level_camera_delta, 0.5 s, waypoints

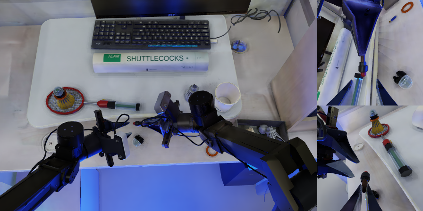R -36 786 318, -94 33 12, 24 34 91, 7. L -99 790 303, 76 37 54, 15 70 -69, 33. Camera 909, 0 90 43, 100 1 0

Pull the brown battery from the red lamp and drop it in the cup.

R500500500500500500493 L526506519501499501499
